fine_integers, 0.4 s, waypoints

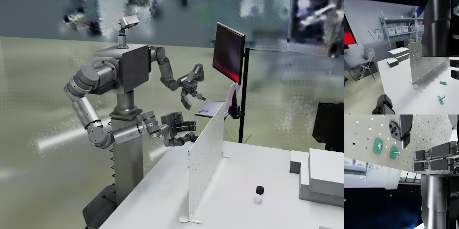R 439 -85 322, 98 18 8, 20 -82 -53, 35, tips -108 -49 144, -115 -85 144, -93 -103 144, -51 -80 42, -35 -101 42. L 338 444 340, 92 0 -39, 14 -94 32, 168, tips -105 4 160, -204 187 112, -182 212 112, -46 83 41, -29 104 40. Camera 898 -1679 1015, -32 88 -34, 94 34 0
43877,-8504,32223,-17928,3486,-18460,3524,-10779,-4933,14372,-11532,-8458,14352,-9294,-10275,14423,-5088,-7960,4246,-3455,-10117,4196,33769,44434,33975,24269,4353,16165,16800,-10487,395,16016,-20438,18675,11210,-18208,21155,11244,-4649,8348,4122,-2880,10378,3979

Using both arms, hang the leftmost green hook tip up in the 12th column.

43571,-8480,32226,-18176,4003,-18020,3370,-10782,-4937,14370,-11529,-8455,14350,-9290,-10272,14421,-5116,-7978,4188,-3477,-10131,4144,33624,43562,33222,24438,4489,15989,13590,-10561,1829,15839,-18095,16509,13370,-16002,18985,13386,-4653,8351,4112,-2900,10393,3916
